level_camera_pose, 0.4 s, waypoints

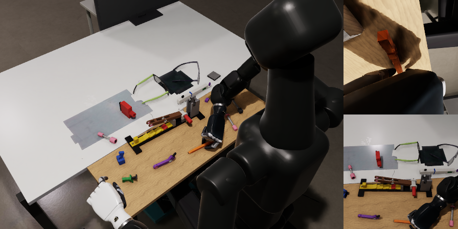R 131 1048 790, -40 90 -19, 31 -6 -95, 17, tips -31 88 169, -32 131 176, -33 99 117, -52 101 114, -69 103 109. L -190 890 534, -13 49 86, -73 -64 25, 20, tips -7 90 172, -7 133 184, 6 98 122, 25 101 123, 44 103 122. Camera 1054, 0 74 68, 100 0 0
R533762448460590481531494405017t500500500i500500500m500500500r500500500l500500500 L453723384487549586427436525020t500500500i500500500m500500500r500500500l500500500

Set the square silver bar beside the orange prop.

R530744458452587491495487401023t500501500i500499500 L453722384487549586427436525025t500501500
